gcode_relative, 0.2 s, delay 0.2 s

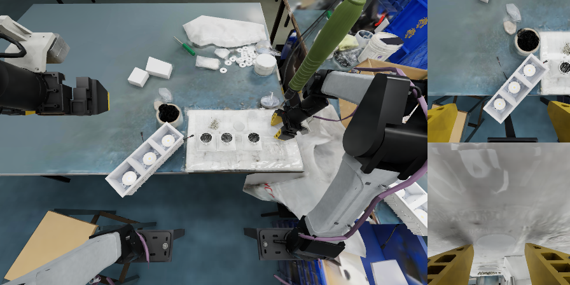R 378 -241 16, -4 43 -90, -100 -1 3, 53. L 274 277 302, 46 2 -89, 2 -100 -1, 94. Camera 58 4 556, 44 -1 -90, -1 -100 0

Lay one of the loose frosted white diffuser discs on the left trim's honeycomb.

T1 G91 G1 X0.0 Y0.0 Z0.0 A0.0 B0.0 C-0.2 S53.7
